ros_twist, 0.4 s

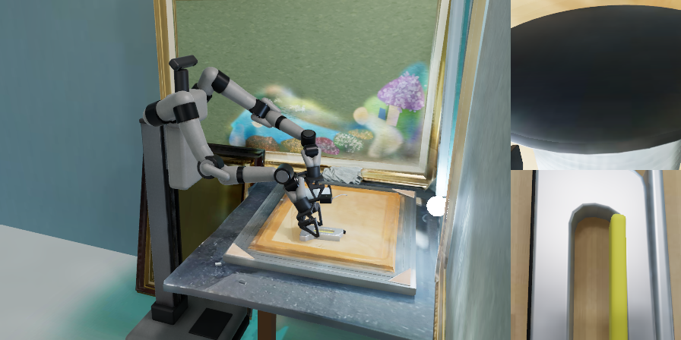R 621 -183 74, 55 5 -83, 8 -100 0, 89. L 545 104 85, 9 4 -99, -41 91 0, 79. Camera 899 -1661 847, -31 89 -34, 94 33 0

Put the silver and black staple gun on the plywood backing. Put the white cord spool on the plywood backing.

right_twist: {linear: {x: -0.014, y: 0.000, z: 0.015}, angular: {x: 0.00, y: -0.01, z: 0.00}}
right_gripper: {position: 0.090}
left_twist: {linear: {x: -0.001, y: -0.003, z: 0.024}, angular: {x: -0.01, y: 0.00, z: 0.00}}
left_gripper: {position: 0.080}
